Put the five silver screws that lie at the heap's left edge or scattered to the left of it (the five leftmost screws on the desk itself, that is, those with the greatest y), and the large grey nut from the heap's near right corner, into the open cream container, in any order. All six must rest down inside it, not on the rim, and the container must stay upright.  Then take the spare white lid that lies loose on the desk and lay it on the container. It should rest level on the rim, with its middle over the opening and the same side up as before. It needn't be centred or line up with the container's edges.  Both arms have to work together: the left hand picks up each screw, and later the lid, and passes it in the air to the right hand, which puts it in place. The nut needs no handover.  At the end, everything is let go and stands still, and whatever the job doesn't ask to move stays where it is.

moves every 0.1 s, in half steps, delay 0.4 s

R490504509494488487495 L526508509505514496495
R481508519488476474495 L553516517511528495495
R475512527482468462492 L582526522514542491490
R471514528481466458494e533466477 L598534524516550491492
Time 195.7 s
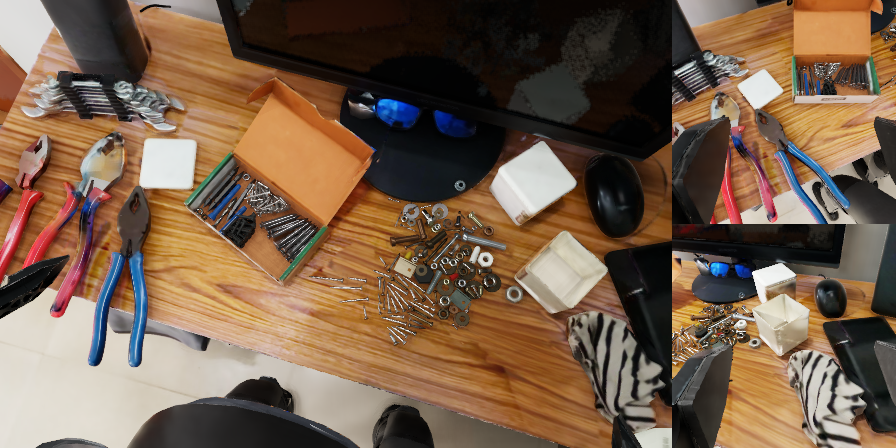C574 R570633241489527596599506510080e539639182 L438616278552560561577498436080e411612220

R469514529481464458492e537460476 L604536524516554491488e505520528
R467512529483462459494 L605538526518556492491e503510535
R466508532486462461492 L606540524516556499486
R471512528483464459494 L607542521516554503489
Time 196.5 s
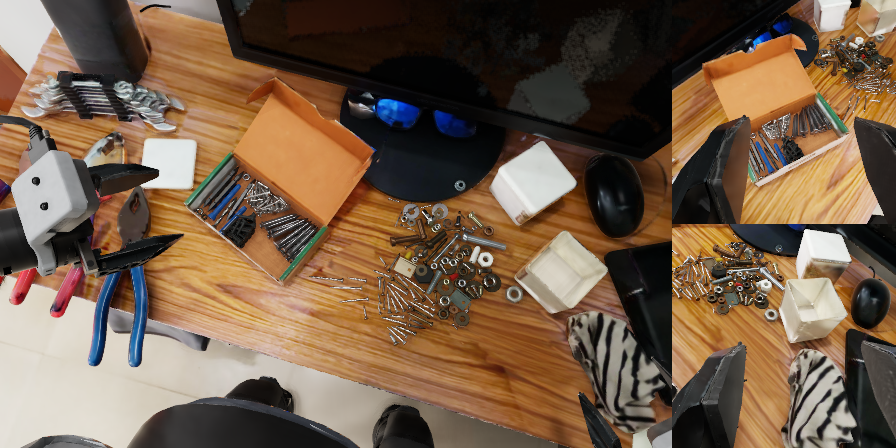C574 R561637249472553580585475547064e549631179 L466625286582545535536506407055e412617231

R477512528483468459492 L554560466488516548487
R477514526483468459494 L539572456482510556491
R479514527481468460492 L519586452479504567489
R479514527481468460494 L507574462484500570492
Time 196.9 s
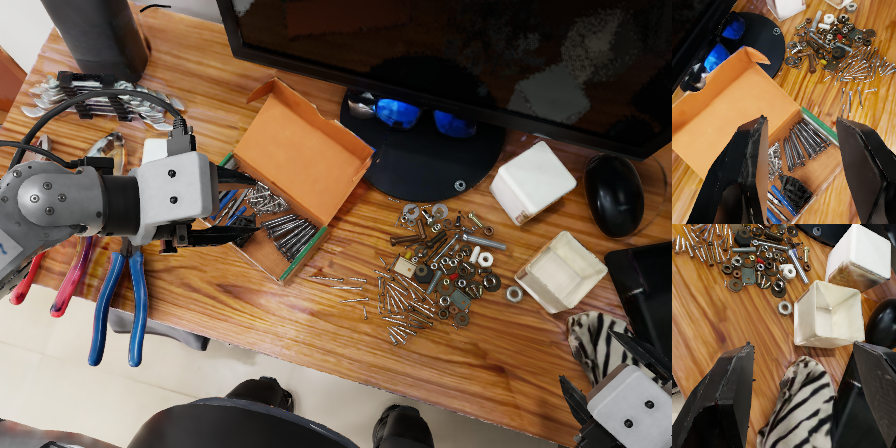C574 R556639254470569566563462568054e559623182 L484632287579558517508517402035e415608247

R481516527481470460492 L497566471488498569492
R482518522482470462495 L492560482492498568495
R486524521482470462494 L486560488493500565500
R489528518479470460495e508468579 L490562487491502564500
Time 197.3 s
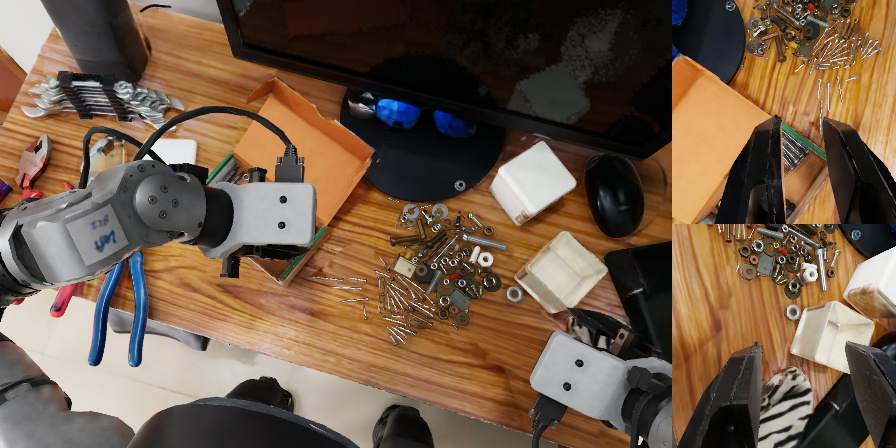C574 R551641259476583551535458584045e567614192 L494640281560580506494512401020e428608265

R493536513477470459494e502492579 L489558493493502557500
R500540508474472458500 L490548501495500552500
R505542509476470457500 L490526507499498532500
R511534515482470455500 L495506510502498514500
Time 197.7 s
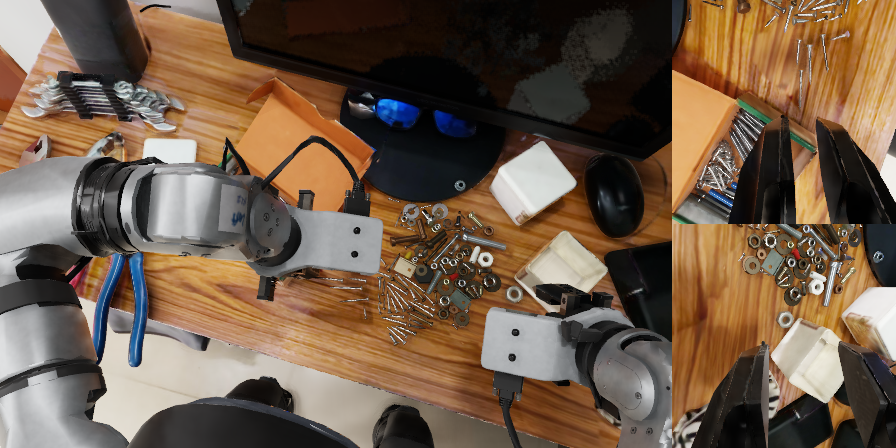C574 R546643265489592538501462592036e572604208 L495651276521598501488503401014e448603276

R512532517484468455500 L500494513506498500500e501470497
R512530519486466454500e481492560 L505490509506502498500e501464496
R514528519489468457500e481486554 L507492502
R514528512487472460500 L506494500
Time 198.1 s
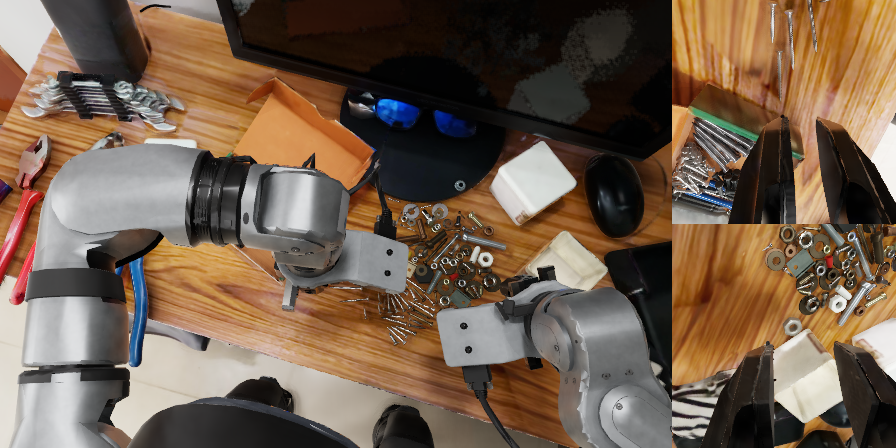C574 R544649266502597524476477594033e572604220 L493658275498600496487496401014e460600278

R509518510492484475500 L507492502
R508500512500492487500 L508488504505502496500e503480497
R507490515507498496500 L508488506505502496500e503480497
R503488516508498498500 L507490502
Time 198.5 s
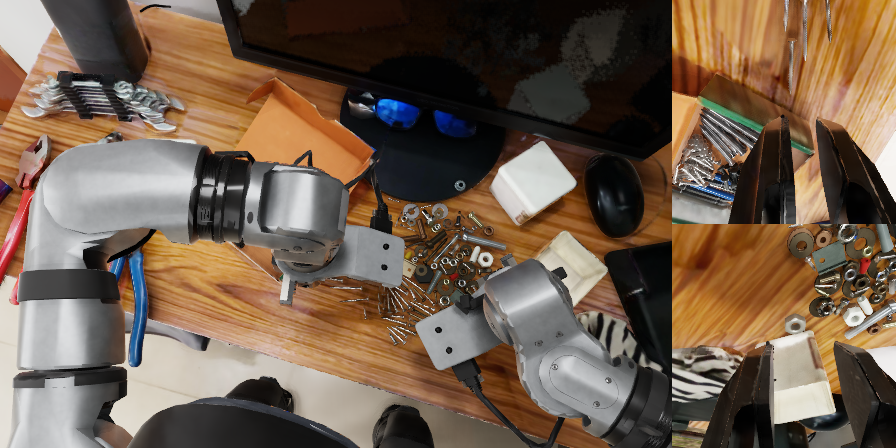C574 R545655268522596516453496588033e569604230 L493659276497600498488497401014e460597278

R503486518508500500500 L507492502
R501486516508500500500 L507490502
R501486516508500500500 L508490504
R499486517508500500500 L508488504
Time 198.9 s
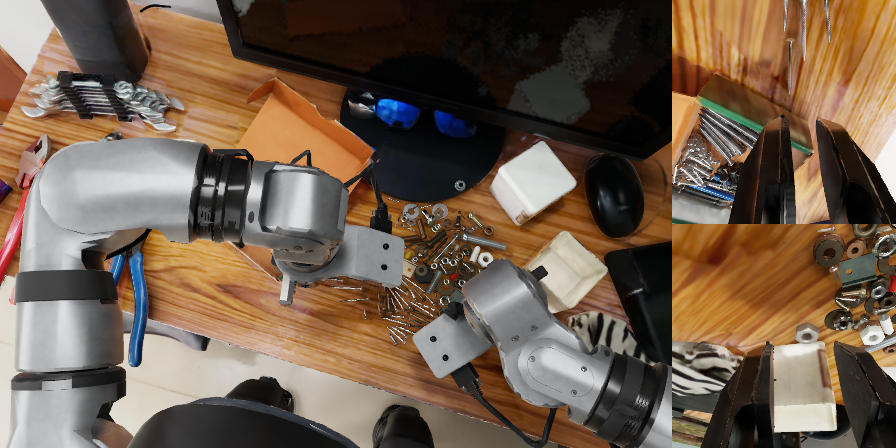C574 R546658267529595513448504586033e567605233 L493659276497600498489497401014e460595277

R501488516508500500500 L508488504
R499488517508500500500 L508490504
R499486517508500500500 L508490504
R501486516508500500500 L508488504
R499488517508500500500 L508488504
R513500527508504498500 L510498505
R525512540510506497500 L513508508
R530526543509506495495 L514514510
R529532539509506495495e492500515 L516512516505502496500e512488498
R516528531508502498500e492498515 L512502513505502496500e511480496
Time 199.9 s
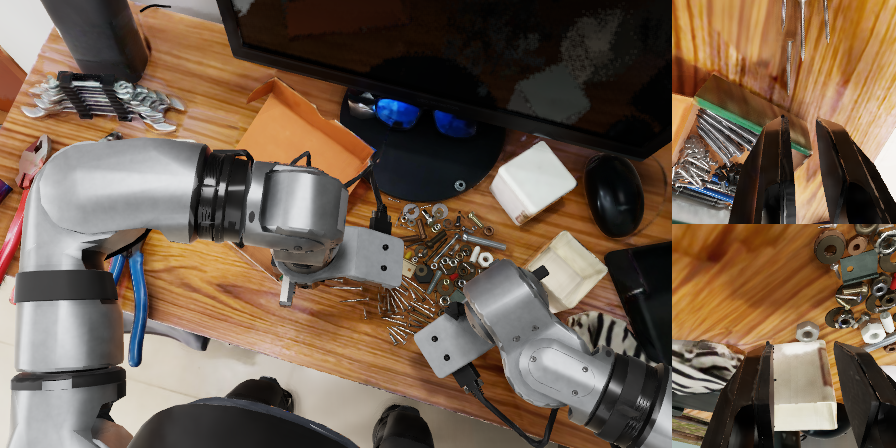C574 R546658267529595513448504586033e567605232 L493659276497600497489497401014e460596277

R510522520506502498500 L510496512506502498500
R502518506 L508494506
R499514498506502500500 L509490503
R500506500506500498471 L509488503
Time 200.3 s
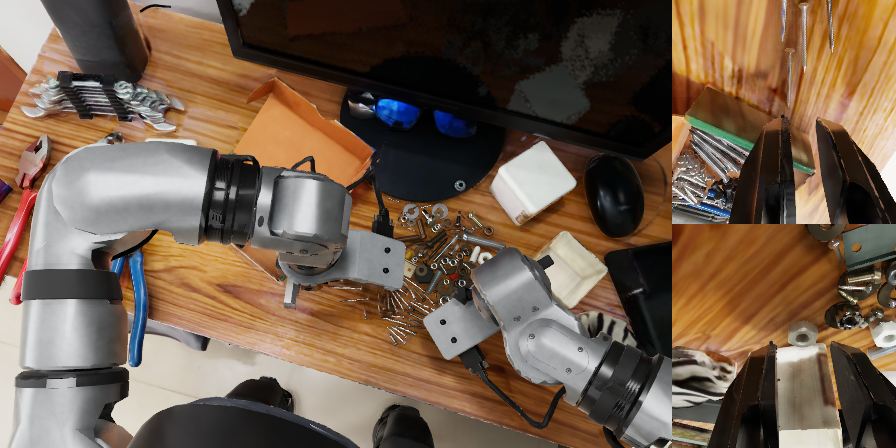C574 R550664272531594514451503587029e567607233 L493662277497600497488497401014e461597278

R501504502504500499471 L509488503
R502504499499500498484 L510488505
R502504499500500500484 L510488505505502496500
R502504499500500500484 L510488505
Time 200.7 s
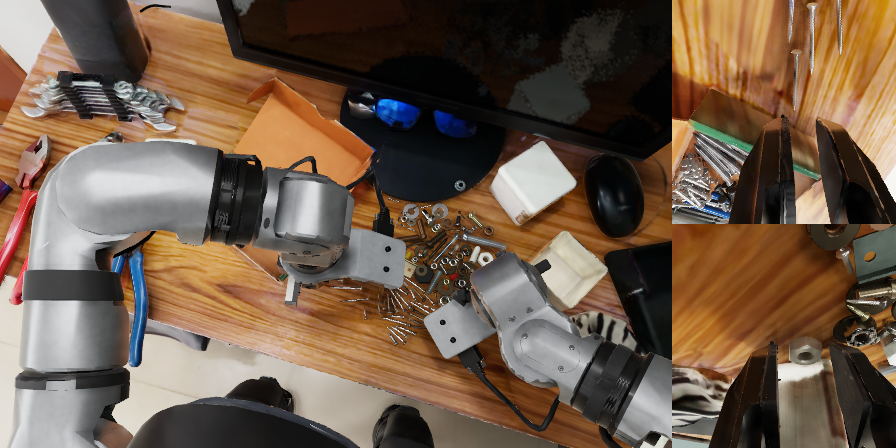C574 R551668272531594515452501588023e566608234 L493663277497600497488497401014e462596277

R500478500 L510488505
R498454501 L510488505
R494414506 L510488505e505478496
R487382525507498502490e501426504 L510488505e505478496
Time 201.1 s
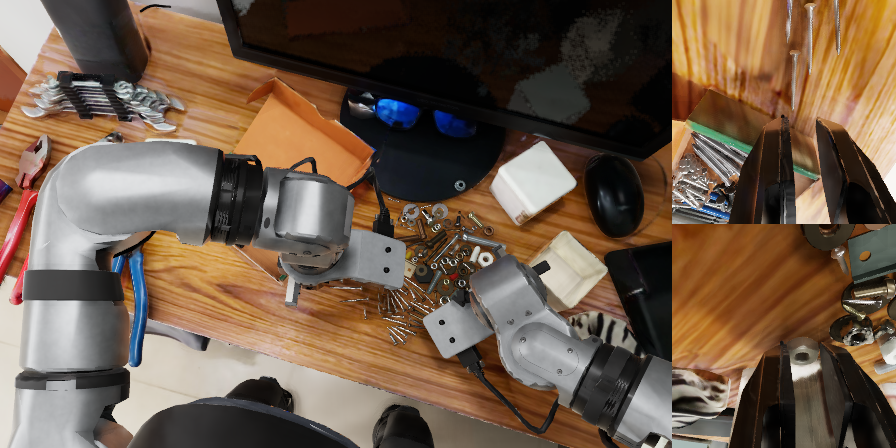C574 R551668272531594516452500588017e566608234 L493663277497600498488497401014e462596277

R491388524506502505490e500426500 L508490504
R496412514501508510490 L506492500
R509450510495520518490 L509490501
R517460522499528523490 L507490502
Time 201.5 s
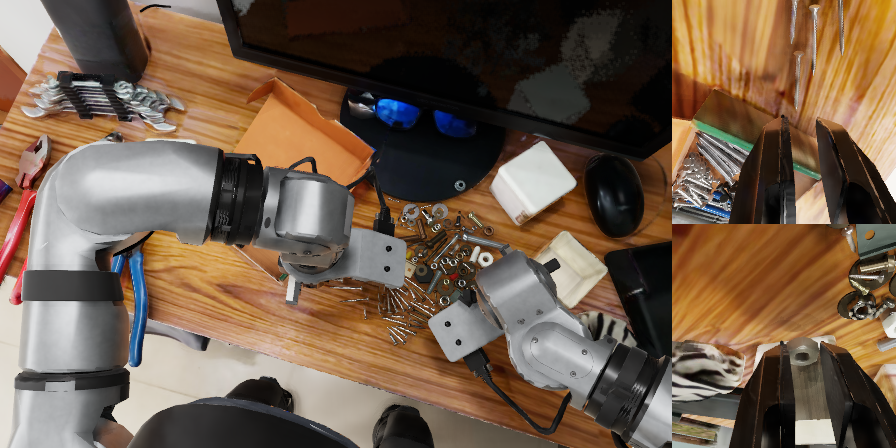C574 R551657272532593515453502588017e567602233 L494663278497600499489499401014e462595277

R521474527502532527490 L508490504
R524478528502534527490e498480494 L509488501
R524484528503534529490e497482499 L508488504
R527488525500534527490 L508488504
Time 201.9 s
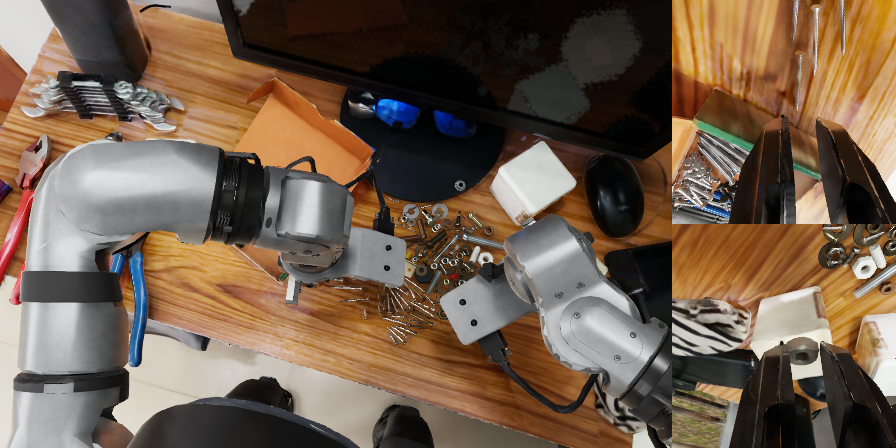C574 R552648272527596509459503591017e567594232 L494663277497600499489498401014e462594277

R528492523500534527490 L508488504
R527488527502534527490 L508490504
R522484529504532526490 L508488504
R520482529504532526490 L508488504
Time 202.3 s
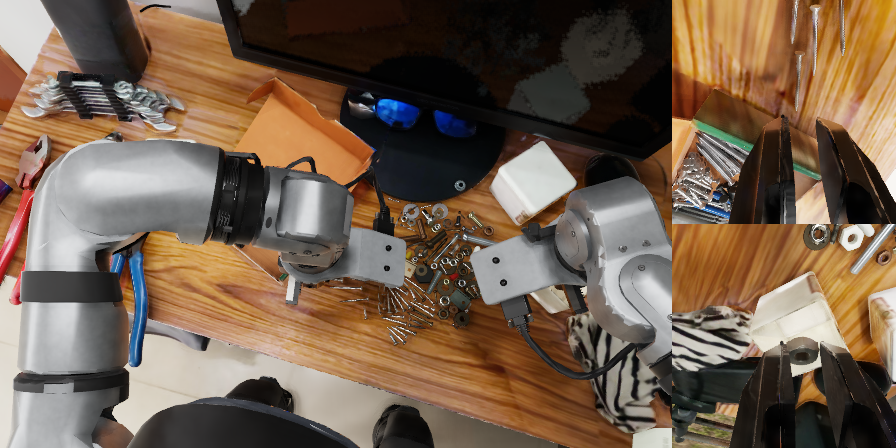C574 R556647274514599502478502598017e568593231 L494663277497600498489498401014e462594277

R512480526505520517490 L508488504
R505480522507510510490 L508488504
R499480517508502504490 L508488506
R497482516509500501490e497486503 L508488506
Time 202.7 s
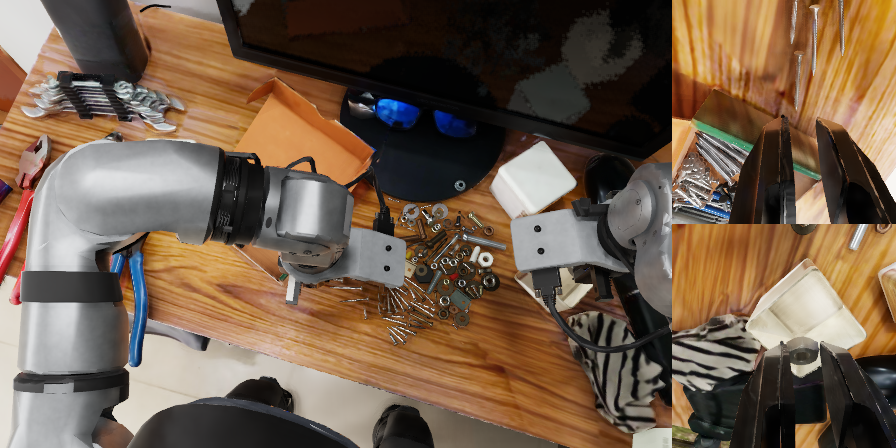C574 R561648276499600496498504600017e568594232 L494663277497600498489498401014e462594277

R497482516509500501490 L508488506
R497484516507500502490 L508490504
R498484513507500502490 L508488506
R499482517509502501490 L508488504
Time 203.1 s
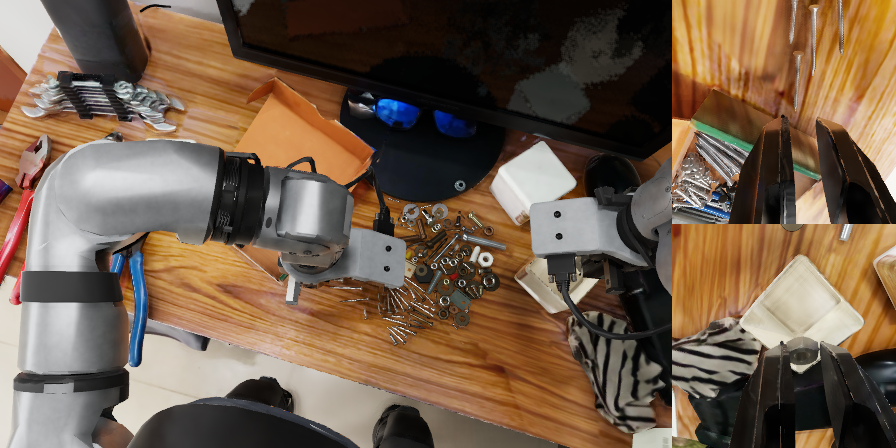C574 R563648277494600495505505600017e567595233 L494663277497600498489498401014e462594277

R497480516509500501490 L508488504
R498480515508500500490 L508488506
R498480515506500500490 L508488504
R499480517508502500490 L508488506
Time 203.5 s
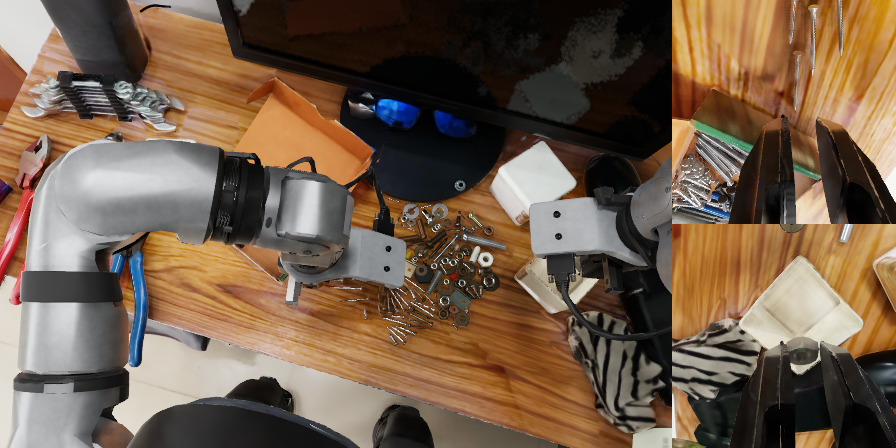C574 R563648277494600495504505600017e567594233 L494663277497600498489498401014e462594277

R499480517508502500490 L508490506
R499482517508502500490 L508488506
R499482517509500501490 L508488506
R499480517509500501490 L508488504
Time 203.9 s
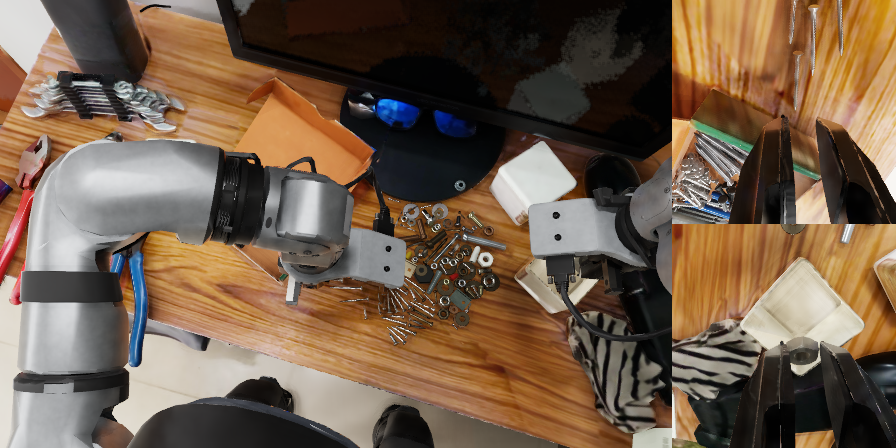C574 R562648276493600495504505600017e567594233 L494663277497600498489498401014e462594277

R499480517509500501490 L508488506
R499480517508502500490 L508488506
R499480517508502500490 L508488506
R499480517509502501490 L508490504
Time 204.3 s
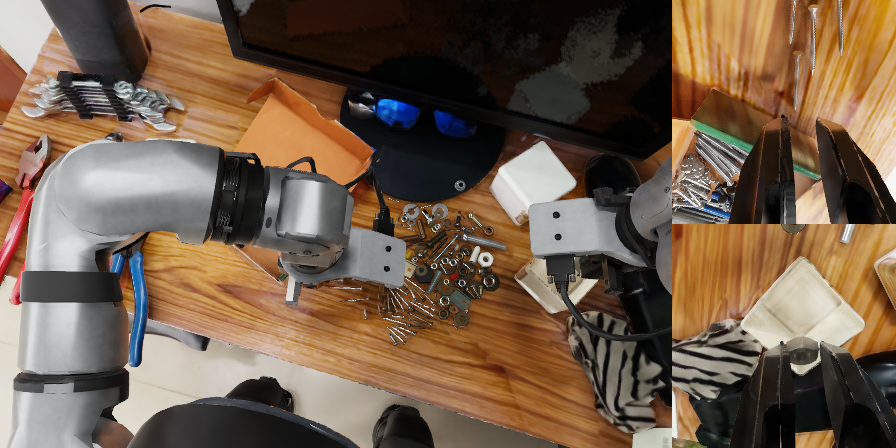C574 R562648276494600495504505600017e567594233 L494663277497600498489498401014e462594277

R497482518509500501490 L508490504
R497482518509500501490 L508488506
R499480517509500501490 L508488504
R498480515508500500490 L508488504
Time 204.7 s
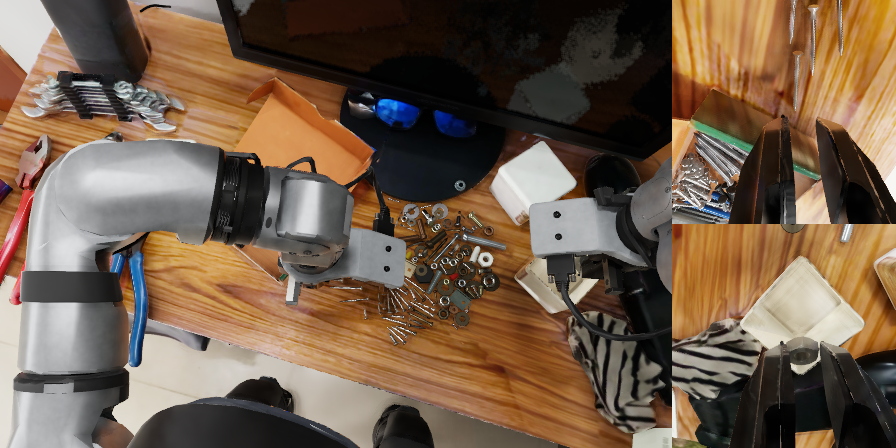C574 R563648276494600495504505600017e567594233 L494663277497600498489498401014e462594277

R498482515508500500490 L508488506
R499482517508502500490 L508488506
R499480517508502500490 L508488506
R499480517509502501490 L508490506
R499482517509500501490 L508490506
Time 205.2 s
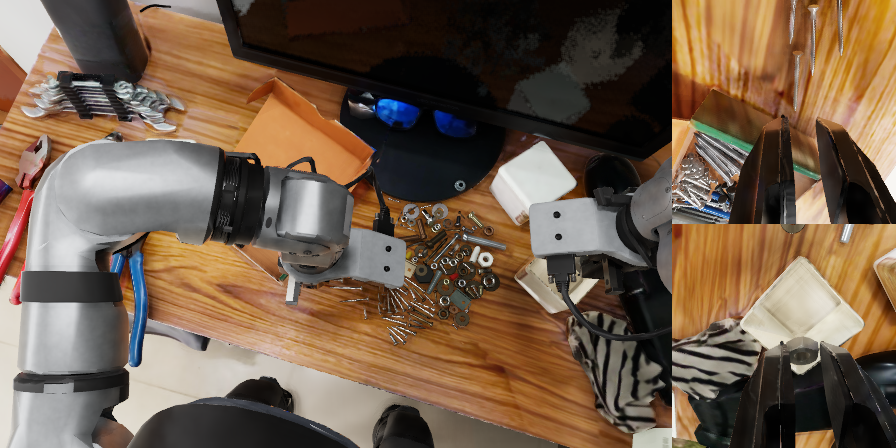C574 R562648276493600495504505600017e567594233 L494663277497600498489498401014e462594277

R499480517509500501490 L508492504
R499480517508502500490 L507492502
R500502515508502500490 L507508502
R500524515508502500490 L509524501
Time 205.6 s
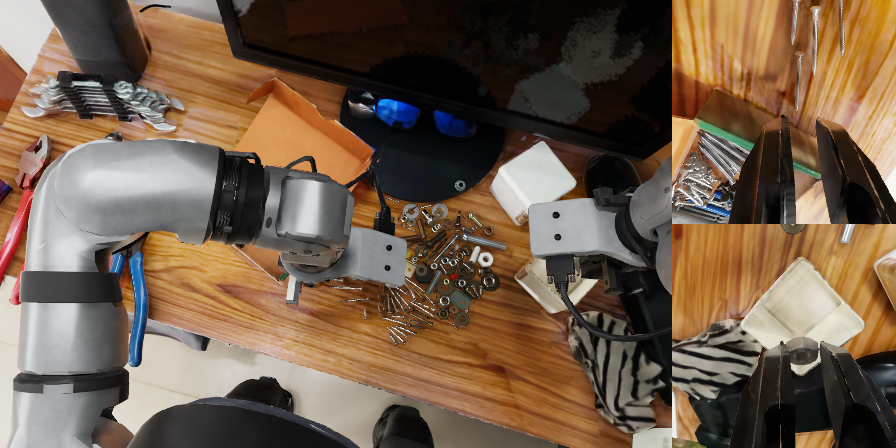C574 R562648276494600495504505600017e567594233 L494663277497600499489498401014e462594277

R500548515506500500490 L507530502
R501558516508500500490 L507526508
R504548520510500499490 L502518506
R506534519510502497490 L497516499
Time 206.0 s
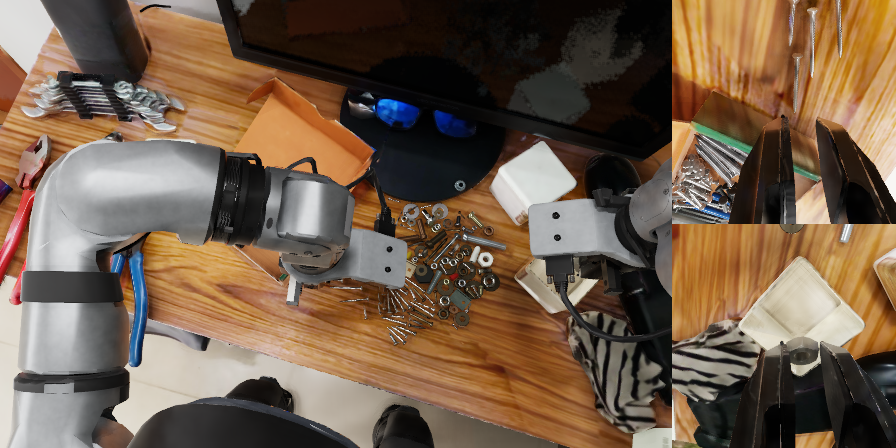C574 R563650276493600495505505600017e567595233 L494664276497600498488497401014e462594277

R505510522510502497514 L497512499503502497486
R506494519508500498505 L497510499502500499487
R506486519508500498500 L496510493
R503486518508500498500 L496510493
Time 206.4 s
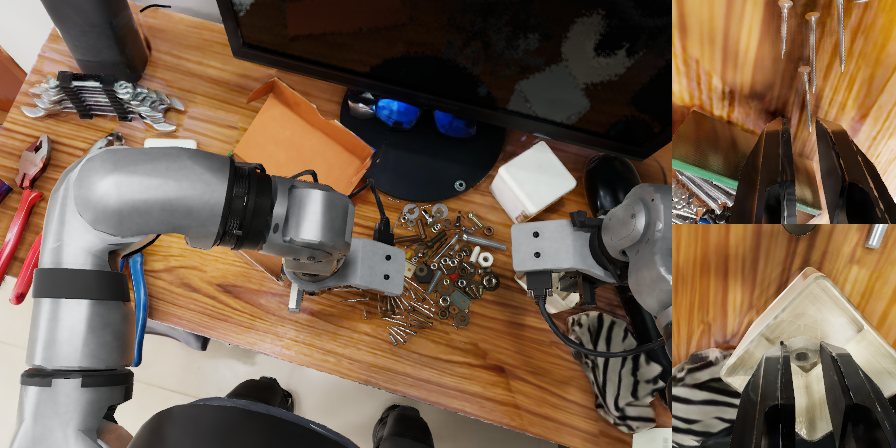C574 R562663276492600495505505600017e567600234 L494668276498600498488498401013e463597278

R503486518508500498500 L496510493
R503486518506500498500 L496510493
R503486516506500498500 L497510490
R503484518506500498500 L497510490
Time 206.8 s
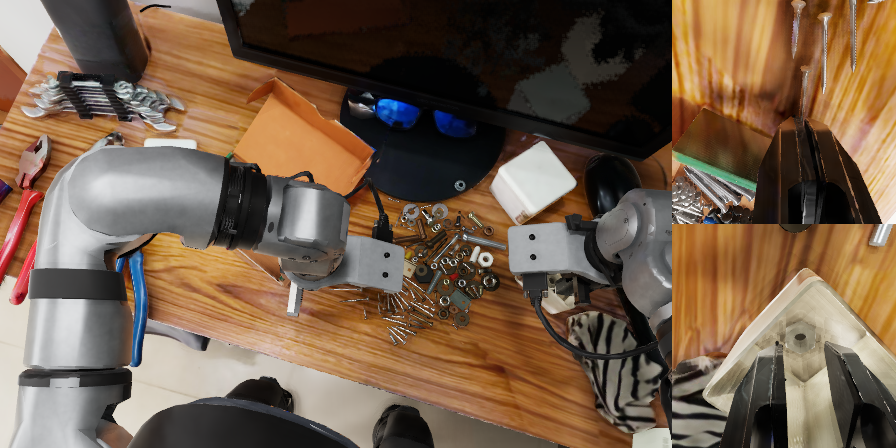C574 R562664276492600496505505600022e567601234 L494668277499600500489500401002e462598278

R503484516508502498500 L496510493
R503484518508502498500 L496510495
R503484518508500500500 L496510493
R505484517506500500500 L496510493
R503484518506500500500 L495510491
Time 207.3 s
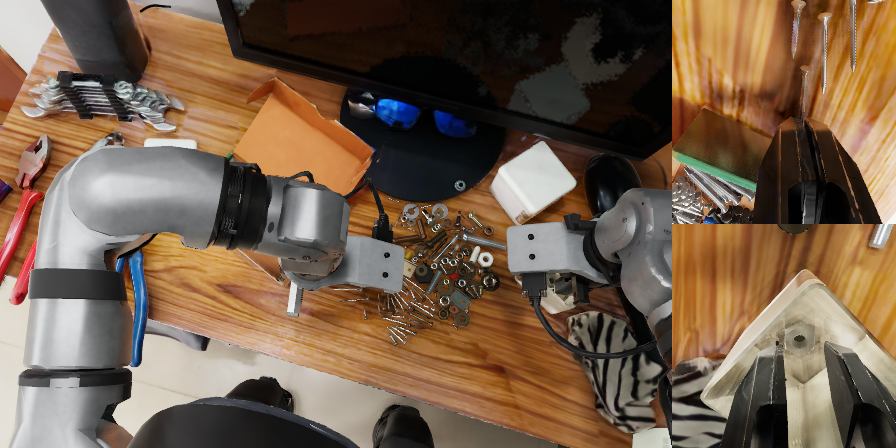C574 R562664276492600496505505600022e567601234 L494668277499600500489500401002e462598278

R503484518508502498500 L496510493
R501484516508500498500 L496510493
R501484516508500500500 L496510493
R503484518508500500500 L495510491
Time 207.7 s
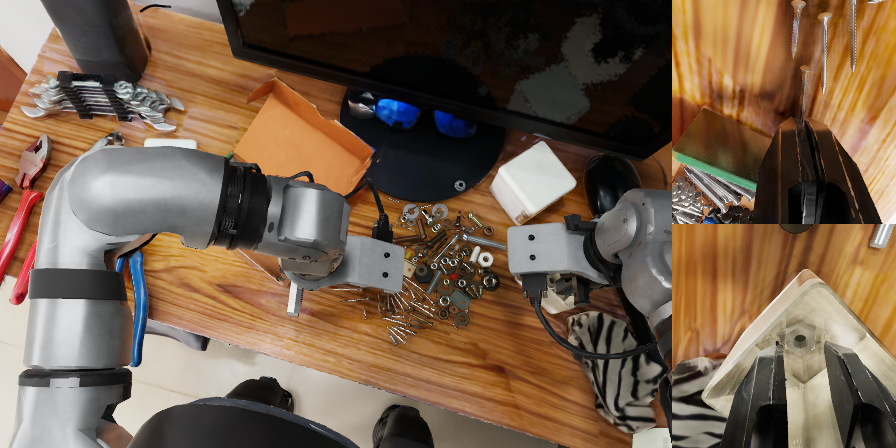C574 R562664276492600496505505600022e567601234 L494668277499600500489500401002e462598278

R503484518508502498500 L495510491
R502484518506502498500 L497510490
R503484518506502498500 L496510493
R502484518508500500500 L496510493
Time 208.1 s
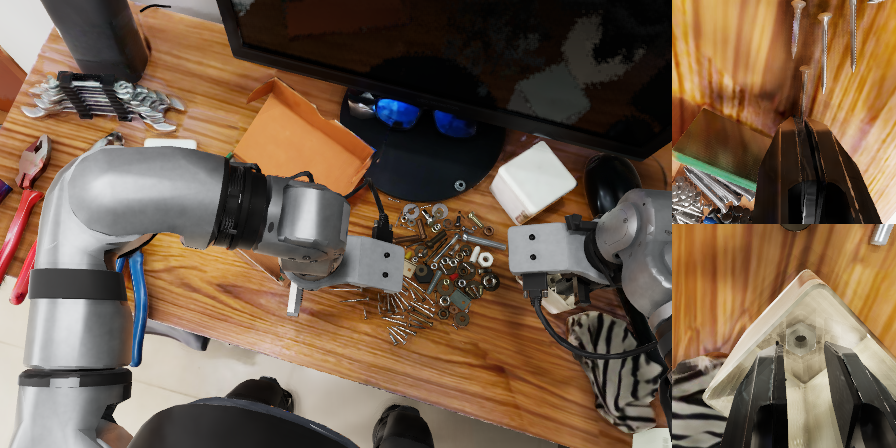C574 R562664276492600496505505600022e567601234 L494668277499600500489500401002e462598278

R503482518508500500500 L496510493
R502454518508500500500 L498484494
R503424518508500500500 L501458497
R492390515509502503500 L509436495496504493500
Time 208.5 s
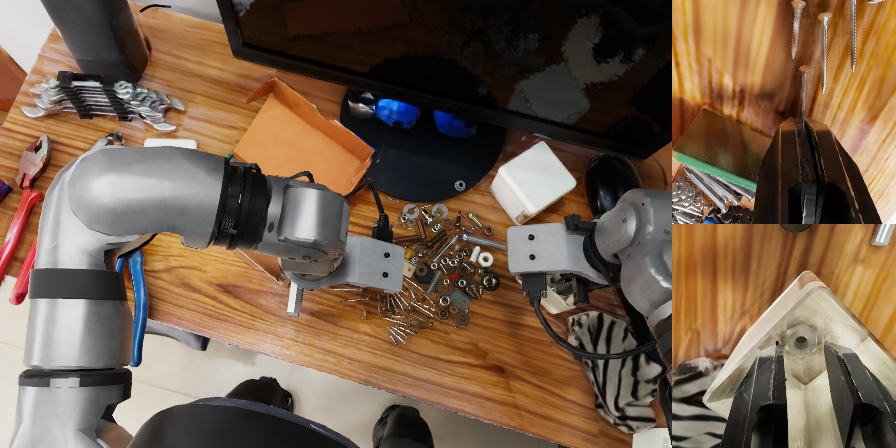C574 R562665276492600495505505600022e567601234 L494668277499600500489500401001e462597278

R479376513510504512500 L519424494495506483500
R448406500513510529500 L527440485490512468500
R426440490518514543500 L531460478489518457500
R411462484520518550500 L537472478490520449500
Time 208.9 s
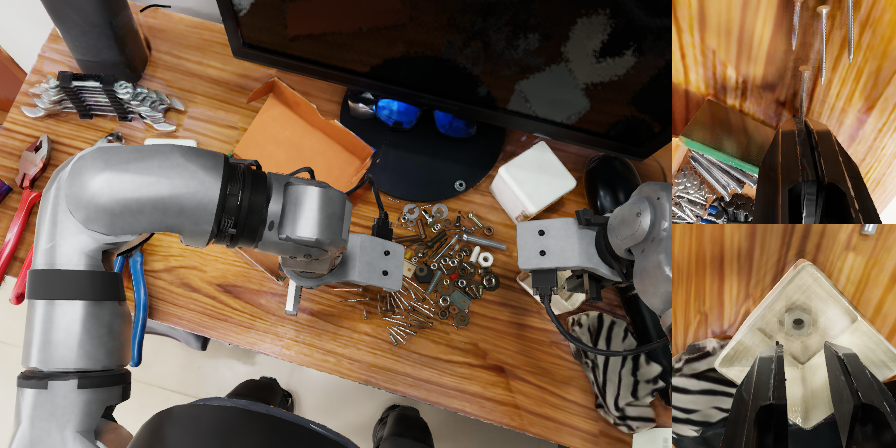C574 R563658276494600496505504600022e567598233 L494665277499600500489500401001e461595277

R406468487520518550500 L542474472492522448500
R406468487521518552505 L542474474492522448500
R406468487521518552505 L542472474492522446500e443534486
R408466487522518552505 L541472477492520446500e447538483
